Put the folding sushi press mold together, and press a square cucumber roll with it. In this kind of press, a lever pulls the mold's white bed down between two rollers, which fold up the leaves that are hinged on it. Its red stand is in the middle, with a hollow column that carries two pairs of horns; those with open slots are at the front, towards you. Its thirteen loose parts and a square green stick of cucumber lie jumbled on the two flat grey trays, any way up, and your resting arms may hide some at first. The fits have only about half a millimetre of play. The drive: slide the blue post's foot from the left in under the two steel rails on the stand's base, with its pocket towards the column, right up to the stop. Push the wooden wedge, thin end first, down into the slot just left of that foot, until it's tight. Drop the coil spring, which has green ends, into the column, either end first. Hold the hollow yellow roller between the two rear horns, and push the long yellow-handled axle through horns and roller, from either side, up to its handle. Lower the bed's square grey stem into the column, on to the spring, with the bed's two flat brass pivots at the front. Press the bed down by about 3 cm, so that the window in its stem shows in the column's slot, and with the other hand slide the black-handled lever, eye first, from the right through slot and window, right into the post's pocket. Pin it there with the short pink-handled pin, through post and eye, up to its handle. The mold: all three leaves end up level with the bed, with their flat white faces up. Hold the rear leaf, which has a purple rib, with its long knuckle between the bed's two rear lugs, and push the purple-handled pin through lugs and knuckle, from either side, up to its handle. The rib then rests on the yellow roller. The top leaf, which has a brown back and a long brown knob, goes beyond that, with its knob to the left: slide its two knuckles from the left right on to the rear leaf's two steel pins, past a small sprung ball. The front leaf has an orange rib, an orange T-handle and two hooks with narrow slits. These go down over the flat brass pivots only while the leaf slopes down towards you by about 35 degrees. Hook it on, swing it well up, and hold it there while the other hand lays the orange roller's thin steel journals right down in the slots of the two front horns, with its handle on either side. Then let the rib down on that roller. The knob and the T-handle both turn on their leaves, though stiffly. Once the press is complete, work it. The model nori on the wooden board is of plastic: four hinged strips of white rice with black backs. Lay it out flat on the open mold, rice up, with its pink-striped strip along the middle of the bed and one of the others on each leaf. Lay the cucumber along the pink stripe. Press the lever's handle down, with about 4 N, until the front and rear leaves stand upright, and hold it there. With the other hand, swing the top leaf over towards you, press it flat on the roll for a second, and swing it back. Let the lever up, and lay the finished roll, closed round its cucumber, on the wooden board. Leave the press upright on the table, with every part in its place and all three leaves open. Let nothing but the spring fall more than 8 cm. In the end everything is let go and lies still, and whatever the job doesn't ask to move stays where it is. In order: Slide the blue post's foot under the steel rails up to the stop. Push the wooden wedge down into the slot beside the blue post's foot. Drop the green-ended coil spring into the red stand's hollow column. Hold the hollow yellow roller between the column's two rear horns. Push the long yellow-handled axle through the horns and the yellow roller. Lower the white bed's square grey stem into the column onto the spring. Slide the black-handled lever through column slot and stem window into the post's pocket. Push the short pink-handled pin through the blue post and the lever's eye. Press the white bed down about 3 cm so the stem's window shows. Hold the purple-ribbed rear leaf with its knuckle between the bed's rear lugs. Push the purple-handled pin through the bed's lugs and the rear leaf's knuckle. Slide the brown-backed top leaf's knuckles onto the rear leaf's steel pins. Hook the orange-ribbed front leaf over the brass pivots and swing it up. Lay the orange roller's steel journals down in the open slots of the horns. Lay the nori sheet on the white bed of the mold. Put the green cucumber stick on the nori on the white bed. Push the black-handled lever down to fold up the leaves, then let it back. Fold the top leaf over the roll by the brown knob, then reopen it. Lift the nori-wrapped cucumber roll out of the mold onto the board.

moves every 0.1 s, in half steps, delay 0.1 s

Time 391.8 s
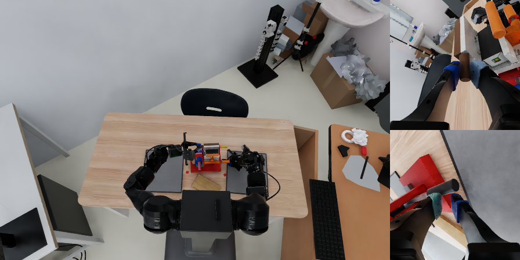C562 R541798360440577521564562455008e561735301 L505757365593525529502572431013e437727304

L501502504
L500502510498502501500
L500504514
L499502513
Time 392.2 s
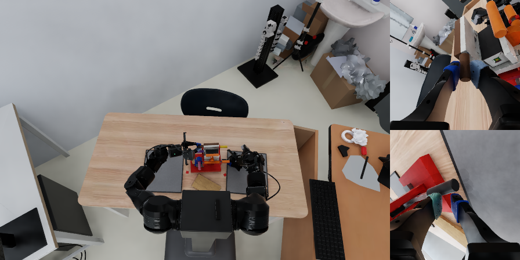C562 R541798359440577521564562455008e561735301 L505757365593524528502571430013e438727305

L499504513
L499502516
L499502513
L500504507
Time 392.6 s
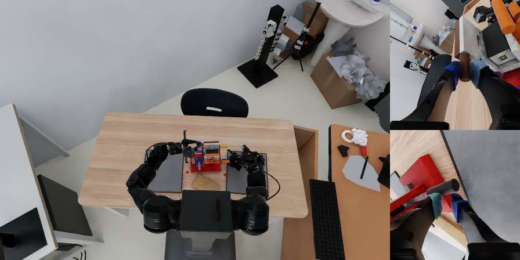C562 R541798359440577521564562455008e561735301 L505757368593524527502571430013e440727307

L499504503
L499504503499500503509
L499504503499500503509
L499504503499498503506
